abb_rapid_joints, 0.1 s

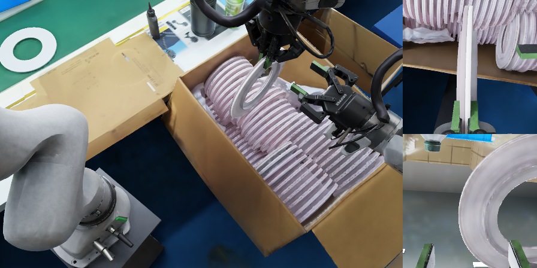R joints -6 22 21 -126 102 107 23, 523 72 256, 9 100 1, -98 9 -16, 71. L joints -51 -16 29 -126 9 112 -19, 453 147 327, 0 1 -100, -8 -100 -1, 10. Camera 35 -7 863, 33 26 -91, 62 -78 0
T_ROB_R: MoveAbsJ [-5.9,22.4,21.3,-125.6,102.2,106.6,23.3], vmax, fine, tool0;
T_ROB_R: g_MoveTo 71.3;
T_ROB_L: MoveAbsJ [-51.1,-15.6,29.2,-125.8,8.5,111.6,-19.3], vmax, fine, tool0;
T_ROB_L: g_MoveTo 9.5;

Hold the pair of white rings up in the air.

T_ROB_R: MoveAbsJ [-5.8,22.1,21.8,-125.7,102.4,107.3,24.4], vmax, fine, tool0;
T_ROB_R: g_MoveTo 72.0;
T_ROB_L: MoveAbsJ [-51.2,-15.3,29.3,-125.6,8.1,111.8,-18.9], vmax, fine, tool0;
T_ROB_L: g_MoveTo 0.2;
